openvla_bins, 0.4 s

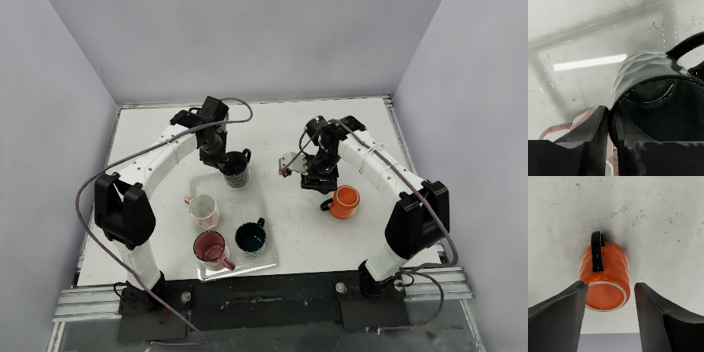R 172 22 873, -17 49 85, -4 -87 49, 42. L -137 -38 916, 9 17 98, 100 0 -9, 6. Camera 919, -1 -51 -86

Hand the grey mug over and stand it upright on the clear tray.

130 132 130 132 135 116 128 127 132 137 127 120 132 0
